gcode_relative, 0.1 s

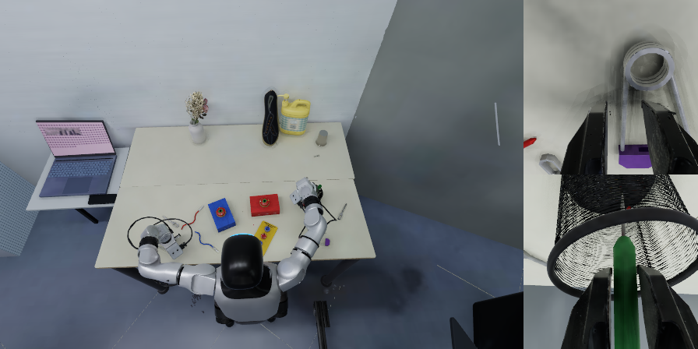R 401 -299 102, 28 -40 -87, 91 40 11, 14. L 221 346 15, 7 6 -100, -61 80 1, 21. Camera -195 -49 1213, 54 -1 -84, -5 -100 -1

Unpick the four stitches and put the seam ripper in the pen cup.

T1 G91 G1 X0.0 Y0.0 Z0.0 A0.0 B0.0 C0.0 S0.0
T2 G91 G1 X0.0 Y0.0 Z0.0 A0.0 B0.0 C0.0 S21.7
